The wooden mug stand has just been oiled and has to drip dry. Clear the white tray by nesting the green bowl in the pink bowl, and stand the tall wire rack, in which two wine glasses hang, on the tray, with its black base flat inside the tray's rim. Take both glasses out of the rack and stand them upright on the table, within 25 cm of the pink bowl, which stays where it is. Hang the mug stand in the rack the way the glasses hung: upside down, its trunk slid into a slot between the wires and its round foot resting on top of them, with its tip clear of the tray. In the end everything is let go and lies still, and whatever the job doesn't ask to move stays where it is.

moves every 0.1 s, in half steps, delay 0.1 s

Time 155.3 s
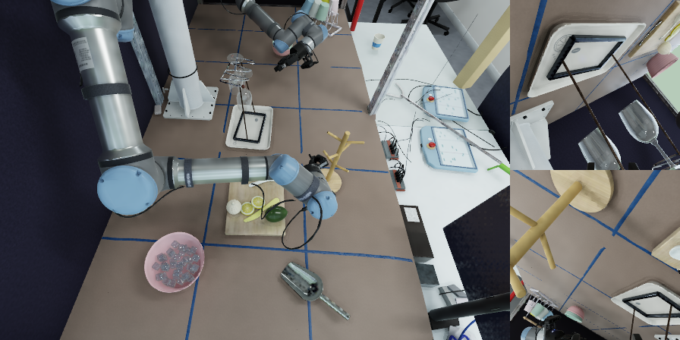C556 R546694393504549587411541481050 L524696536426521436544443430034

R629608398547578563500 L395426303517510612500
R609590423541562557500 L402434325525518600500
R591574441533550552500 L408440345529522590500
R567554459524536538500 L422450377527524570500
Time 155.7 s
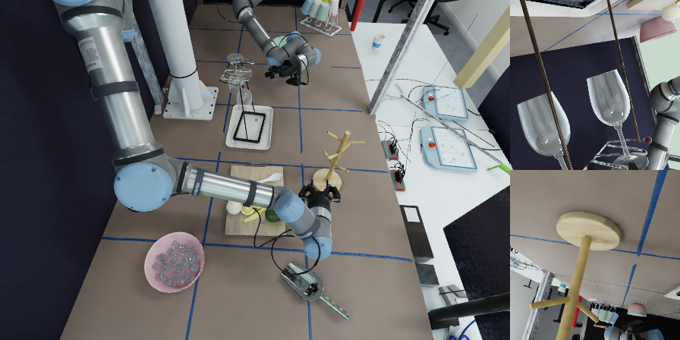C556 R561707380523536591403517518050 L512688512423490437563472428034

R548538471516524528500 L437460401525522556500
R530522484510516518500 L457472431518516538500
R518512492506508510500 L471480454512512524500
R510506496504504506500 L484488474508506514500
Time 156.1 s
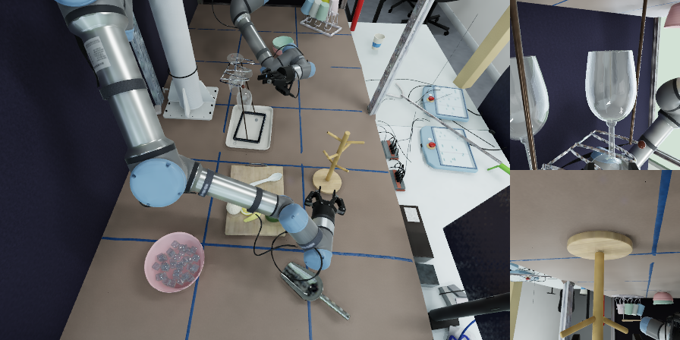C556 R568713376530532590405502531050 L504683499422476442560495420034

R506502498 L492494486504504508500
R504500500 L496498494
hold
hold
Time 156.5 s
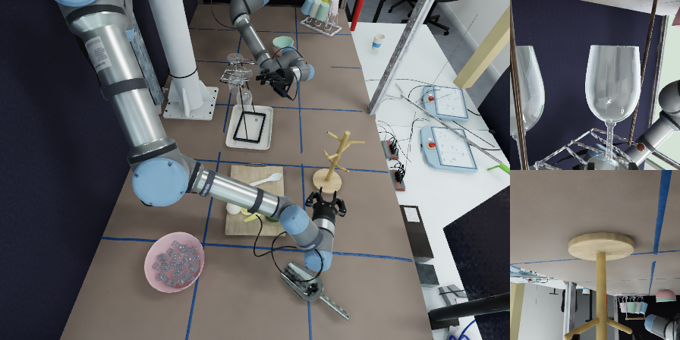C556 R569713376530531590405500532050 L503682497422474443559500419034

hold
hold
hold
hold
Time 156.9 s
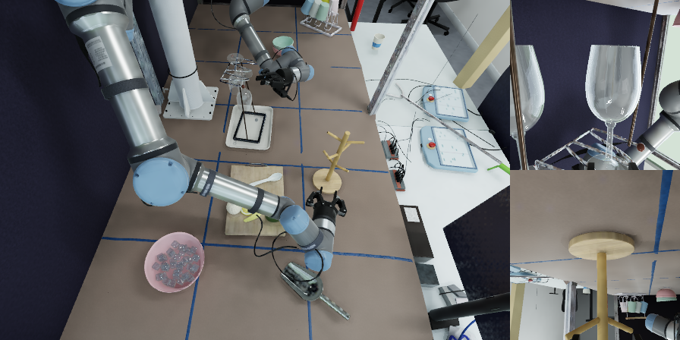C556 R569713376530531590405499532050 L503682496422474444558500419034

L492496490
L482492482
L459482461
L437472443
L423470433
L415468431
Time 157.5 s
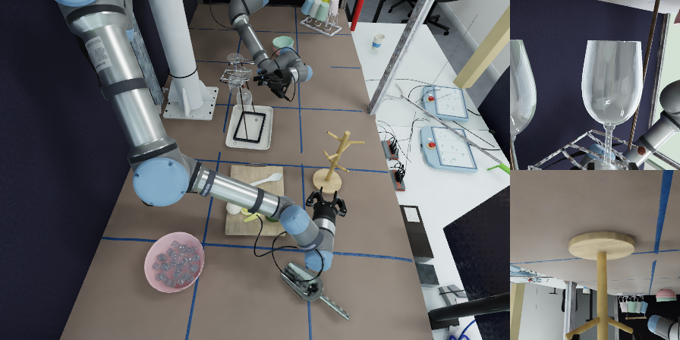C556 R569713376530531590405500532050 L499680492422474444558500419034

L421474439
L429478449
L443484461
L454488469
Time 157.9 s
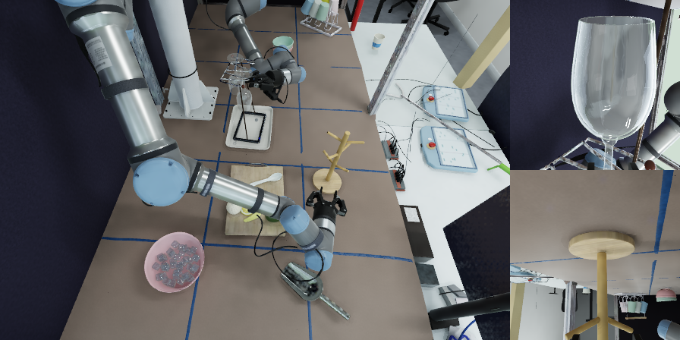C556 R569713376530531590405500532050 L489676484422474444558500419034

L468492480
L480496488
L488498494500500498466
L494500498500500498466
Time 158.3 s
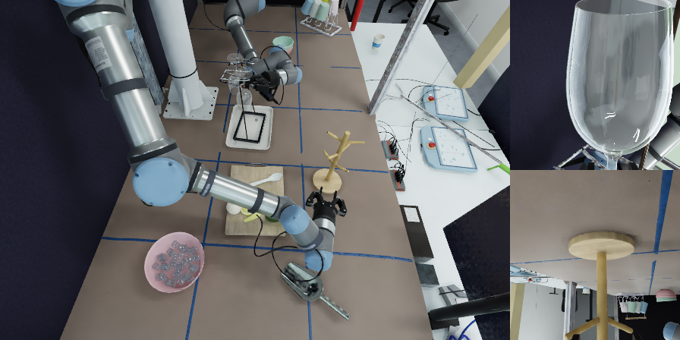C556 R569713376530531590405500532050 L485675481422474444558500419034

L496502500500500500466
hold
L498502502500500500481
L500502502500500500491
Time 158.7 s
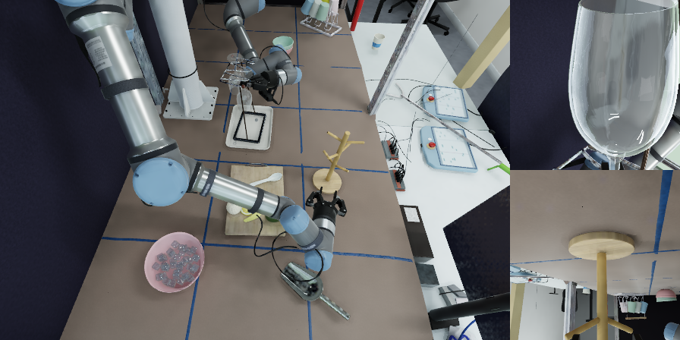C556 R569713376530531590405500532050 L484674481422474444558500419009

L500502502500500500491
L502502502500500500491
hold
L512498500
L520494498
L546492491
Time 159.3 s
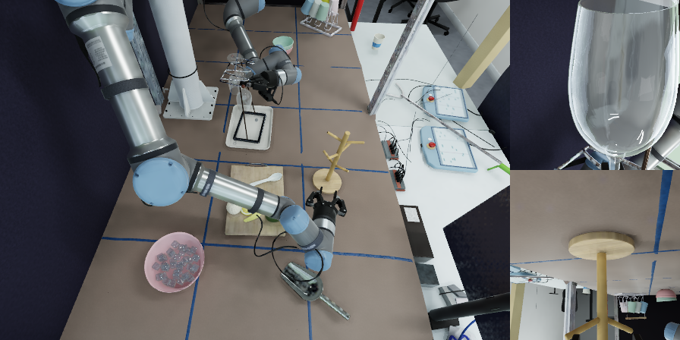C556 R569713376530531590405500532050 L484674481422474444558500419009

L570492487
L590492483
L602492481
L606494495504496502491
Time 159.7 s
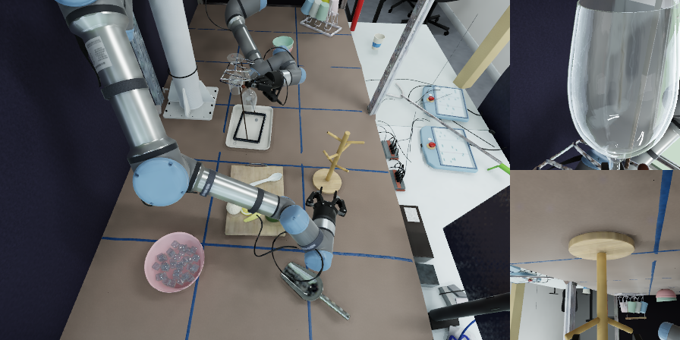C556 R569713376530531590405500532050 L491675480422474444558500419009

L606496509506494504491
L611504541514490510491
L615512569520486516491
L627522604530480528491
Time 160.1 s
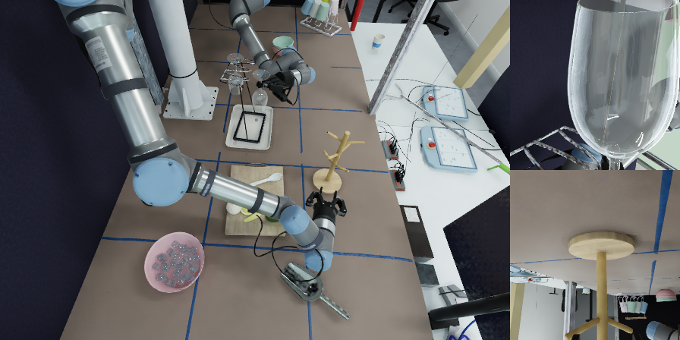C556 R569713376530531590405500532050 L503675481423474441560504420009

L640534636539474540491
L642542662545470557491
L638546678549466571491
L620550682549466587491
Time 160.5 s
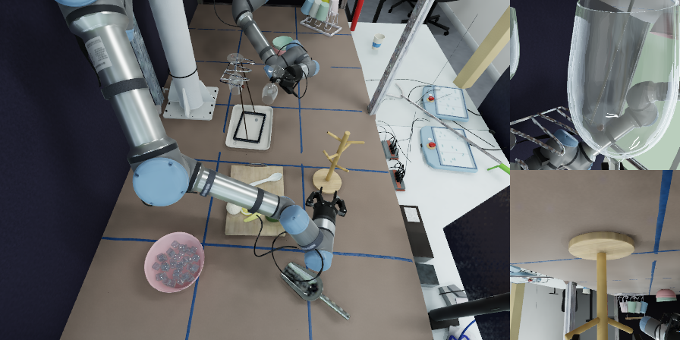C556 R569713376530531590405500532050 L519679496433473430565525428009

L602552683547466597491
L578552675541470605491
L560552669537472610491
L540554662531474614491
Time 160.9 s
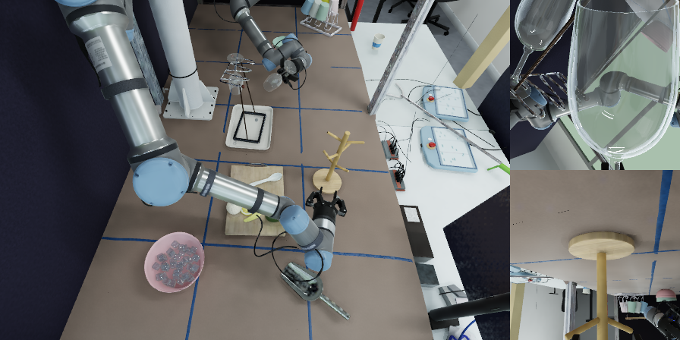C556 R569713376530531590405500532050 L532686518456467417557562446009

L524556654526476618491
L512556650522476618491
L504558646518476620491
L496558646514478620491
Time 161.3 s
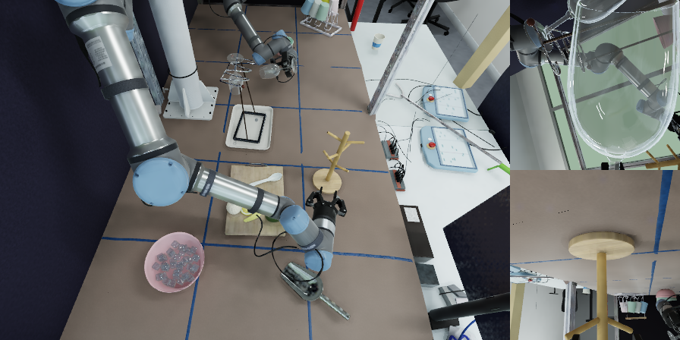C556 R569713376530531590405500532050 L535693537483463409525588459009

L490560646510478620491
L486560648506476620491
L482562648502476620491
L478564652500474620491
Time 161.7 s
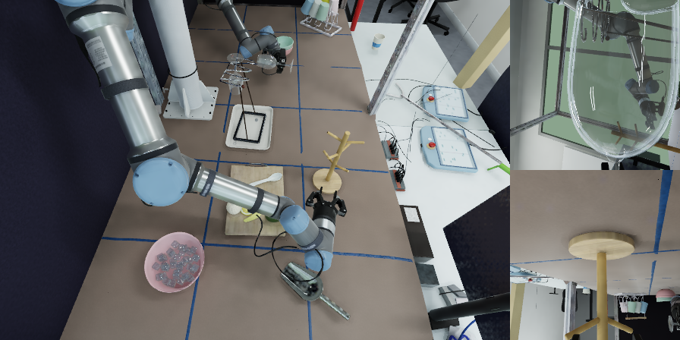C556 R569713376530531590405500532050 L534700554510466407482592465009

L474564656498472620491
L472566662496470618491
L470568666496466618491
L466572674493462616491
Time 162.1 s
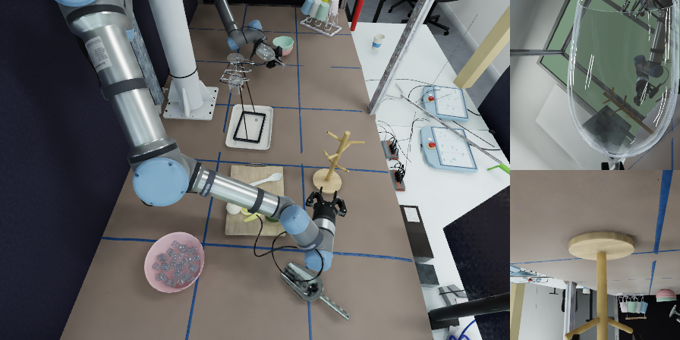C556 R569713376530531590405500532050 L532708573535477409444573460009

L464574680493458616491
L460576685491456610491
L458576687491452606491
L458570675491452592491
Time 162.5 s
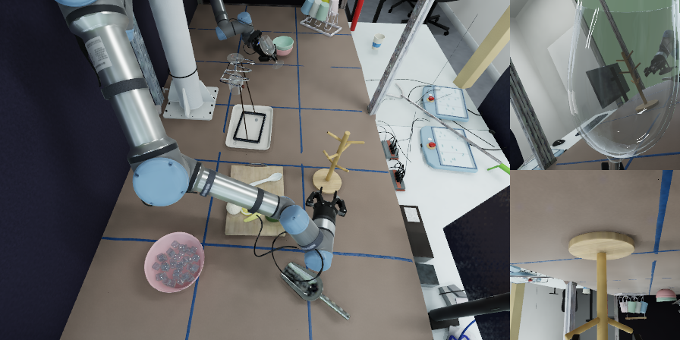C556 R569713376530531590405500532050 L527718594556498417424539448009

L460566663493454582491
L466554636493460564491
L469544612495466550491
L479530578496476534491
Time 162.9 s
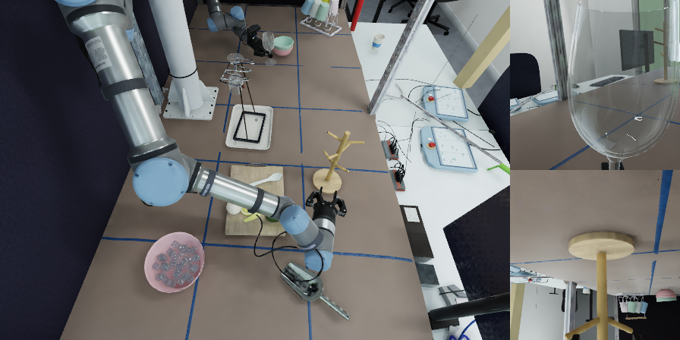C556 R569713376530531590405500532050 L523726614568518429427510433009

L485518552498484522491
L492510528498490514491
L496504514498494508491
L498502506
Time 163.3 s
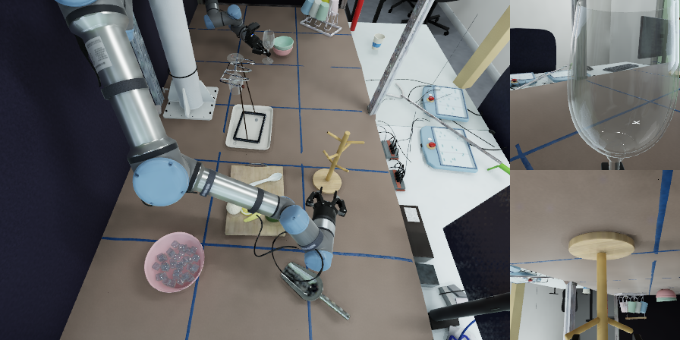C556 R569713376530531590405500532050 L520729622571525434432501427009

hold
hold
hold
hold
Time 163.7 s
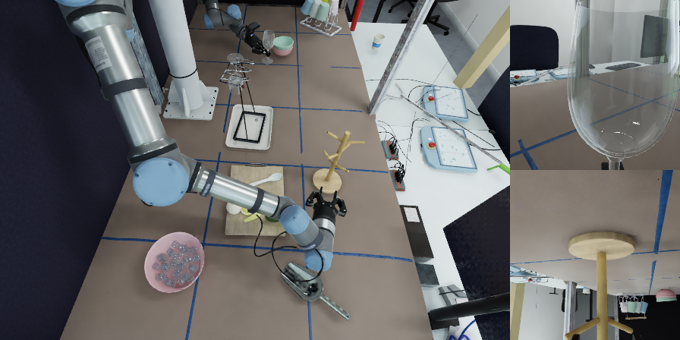C556 R569713376530531590405500532050 L520729622571526435432500426009

L500510498
L500522498
L500534498
L500542498
L500542498
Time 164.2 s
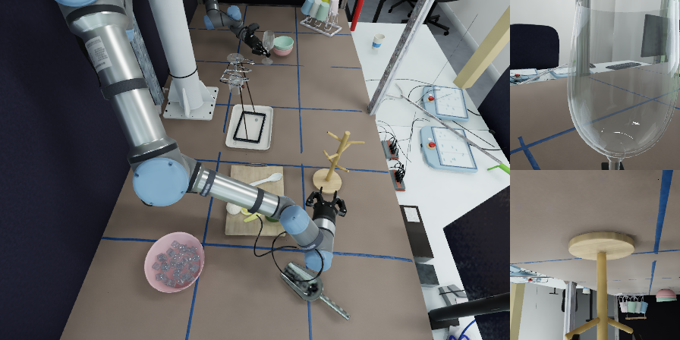C556 R569713376530531590405500532050 L520731622571526435433499426009

L500540498
L500532498
L502526498
L502516498
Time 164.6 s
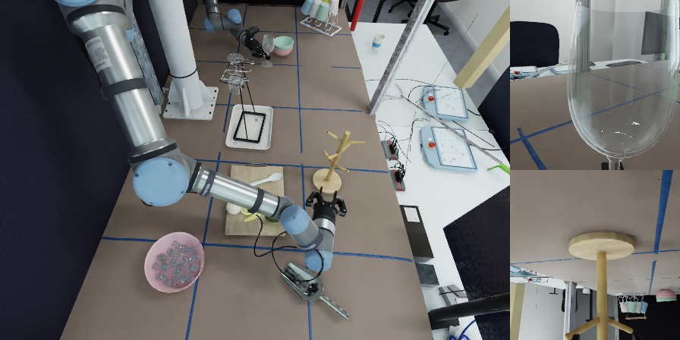C556 R569713376530531590405500532050 L520736622571526435433499426009

L502510498
L500506498500502498523
L500502498500502498523
L500502498500502498523
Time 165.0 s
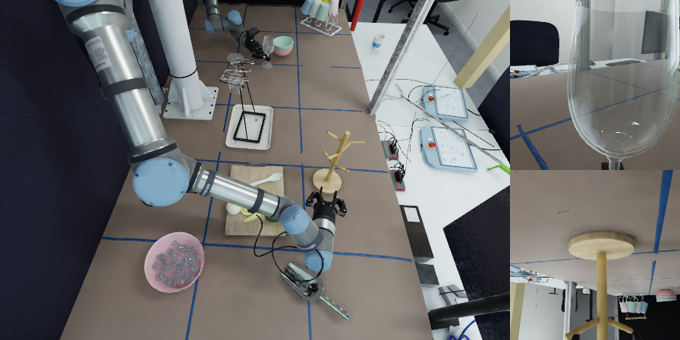C556 R569713376530531590405500532050 L520737623571526435433499426009

L500502498500500498523
L500500498500500500511
hold
hold
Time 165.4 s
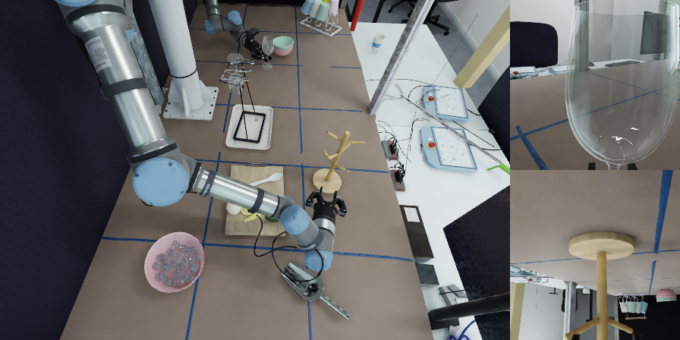C556 R569713376530531590405500532050 L520738622571525434432500427032

hold
hold
L490496508
L482494516
L460486537
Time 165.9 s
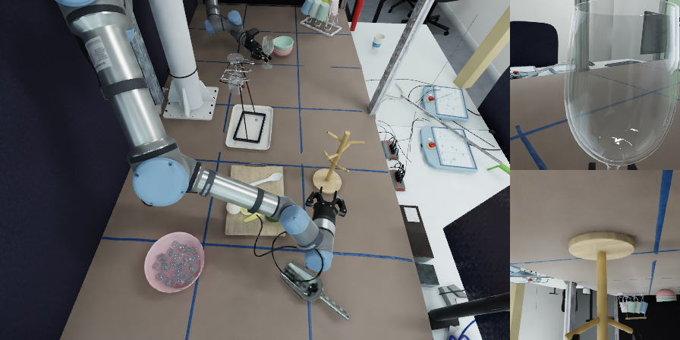C556 R569713376530531590405500532050 L520737622571526434432500426032

L443480557
L429476563498500502500
L419474563494502506500
L410472539484502520500
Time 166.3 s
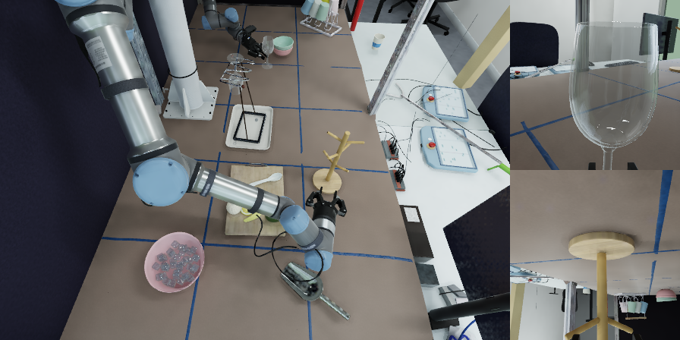C556 R569713376530531590405500532050 L514735627571526434432499426032

L406472517474504532500
L396468481459504553500
L387464455445504569500
L385458425431504583491
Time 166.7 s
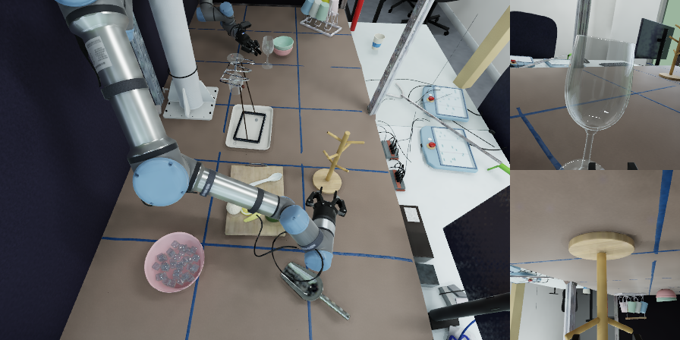C556 R569713376530531590405500532050 L503732629567527431432483428032

L385450405423502593491
L395444385419500601491
L404438373415498605490
L418434361415498607500
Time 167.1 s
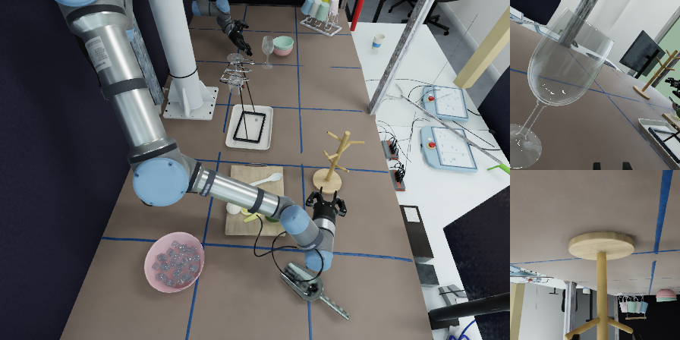C556 R569713376530531590405500532050 L489727619556527422446440441023

L428430353415498607500
L440424343413498609500
L450420337413500609500
L460416330415502609500
